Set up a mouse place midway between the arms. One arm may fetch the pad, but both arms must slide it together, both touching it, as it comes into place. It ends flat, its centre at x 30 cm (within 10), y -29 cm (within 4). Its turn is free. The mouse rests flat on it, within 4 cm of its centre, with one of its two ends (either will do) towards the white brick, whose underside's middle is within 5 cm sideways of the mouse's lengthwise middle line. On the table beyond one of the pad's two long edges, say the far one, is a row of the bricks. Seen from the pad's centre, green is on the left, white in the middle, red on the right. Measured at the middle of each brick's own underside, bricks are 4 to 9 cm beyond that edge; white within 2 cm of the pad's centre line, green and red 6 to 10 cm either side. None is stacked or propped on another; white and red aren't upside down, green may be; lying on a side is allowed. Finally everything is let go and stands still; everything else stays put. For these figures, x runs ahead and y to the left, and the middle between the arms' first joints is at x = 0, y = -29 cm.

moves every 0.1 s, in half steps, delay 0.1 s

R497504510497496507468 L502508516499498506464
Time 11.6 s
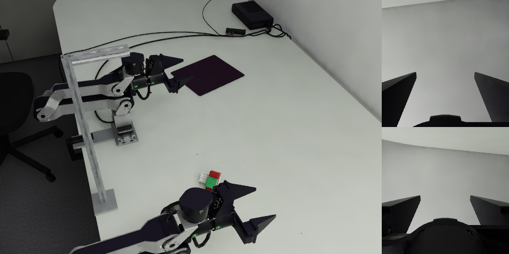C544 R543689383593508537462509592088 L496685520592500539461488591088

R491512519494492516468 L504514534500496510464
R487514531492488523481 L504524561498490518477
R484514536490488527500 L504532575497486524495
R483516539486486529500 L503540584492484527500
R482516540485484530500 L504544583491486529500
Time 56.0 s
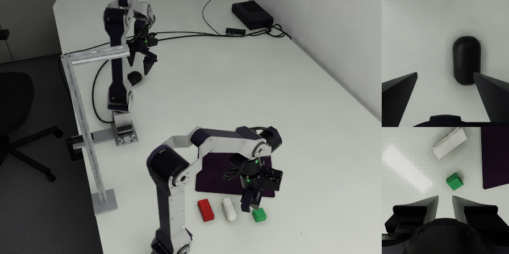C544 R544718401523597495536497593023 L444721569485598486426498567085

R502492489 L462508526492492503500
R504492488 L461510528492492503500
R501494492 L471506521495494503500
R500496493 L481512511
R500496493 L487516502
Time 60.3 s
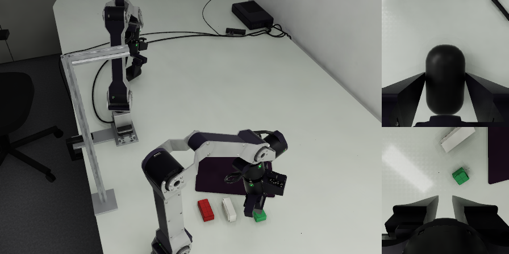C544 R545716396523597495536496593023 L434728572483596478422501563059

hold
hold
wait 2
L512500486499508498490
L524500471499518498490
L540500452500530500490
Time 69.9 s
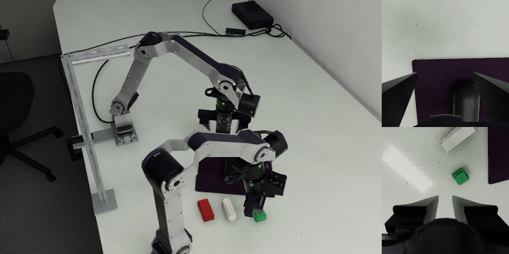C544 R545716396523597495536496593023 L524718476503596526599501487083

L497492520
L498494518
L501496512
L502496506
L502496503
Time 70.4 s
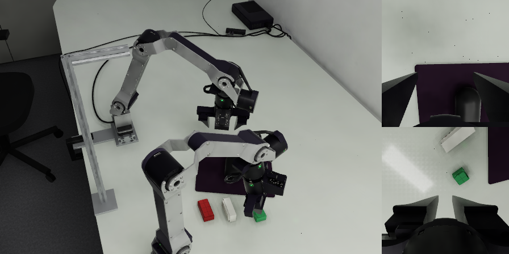C544 R545716396523597495536496593023 L524717479503596526599501487083

L502496503
L502496503
L502496503
L501496502
hold
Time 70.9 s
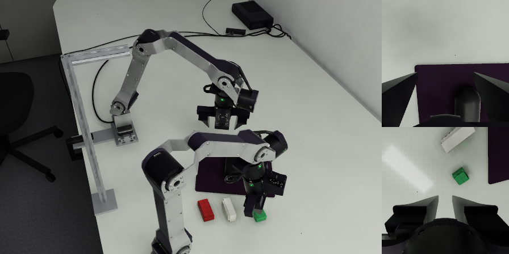C544 R545716396523597495536496593023 L524717479503596526599501487083

hold
hold
hold
hold
hold
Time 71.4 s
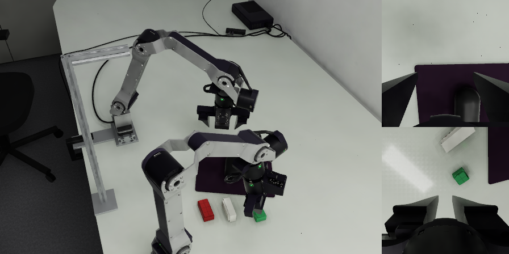C544 R545716396523597495536496593023 L524717479503596526599500487083

hold
hold
hold
hold
hold
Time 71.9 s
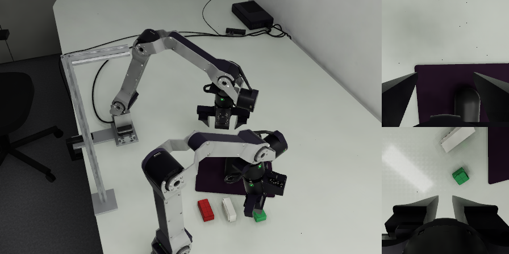C544 R545716396523597495536496593023 L524717479503596526599500487083

done
